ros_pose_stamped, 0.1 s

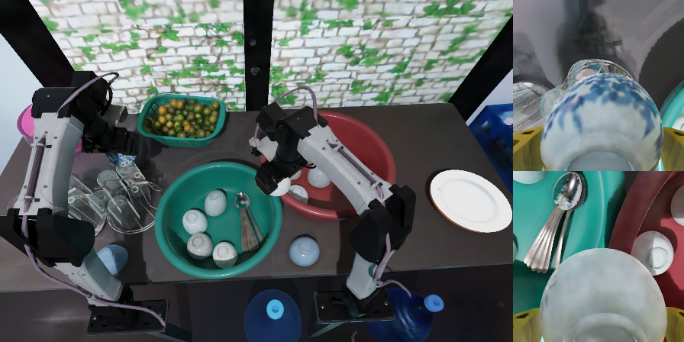R 294 -115 214, 11 13 -99, 64 -77 -2, 77. L 369 313 278, 31 8 -95, -6 -99 -10, 71. Camera -125 -46 865, 57 -1 -82, -4 -100 -1
right_pose: {position: {x: 0.2940, y: -0.1146, z: 0.2137}, orientation: {x: -0.937, y: -0.340, z: -0.075, w: 0.039}}
right_gripper: {position: 0.0769}
left_pose: {position: {x: 0.3686, y: 0.3129, z: 0.2784}, orientation: {x: -0.986, y: 0.036, z: -0.155, w: 0.045}}
left_gripper: {position: 0.0713}

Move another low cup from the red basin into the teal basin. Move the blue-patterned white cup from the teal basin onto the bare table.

right_pose: {position: {x: 0.2788, y: -0.0477, z: 0.2218}, orientation: {x: -0.920, y: -0.381, z: -0.086, w: 0.038}}
right_gripper: {position: 0.0359}
left_pose: {position: {x: 0.4066, y: 0.3792, z: 0.2950}, orientation: {x: -0.966, y: 0.140, z: -0.210, w: 0.058}}
left_gripper: {position: 0.0303}
